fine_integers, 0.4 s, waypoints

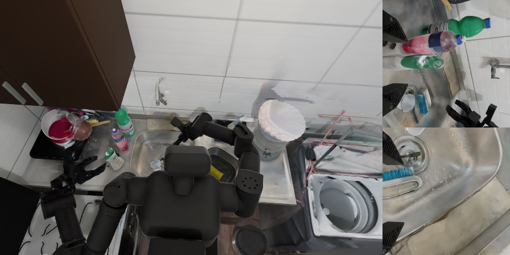R 481 80 190, 23 37 -90, 87 -49 1, 86. L 227 481 344, 76 -44 -47, -50 -86 0, 66. Camera -188 -29 1452, 52 2 -85, 7 -100 2
48101,8030,18959,-24802,-14488,-5778,8587,22737,48092,34396,23969,-6486,14436,6569

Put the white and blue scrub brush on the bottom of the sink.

done
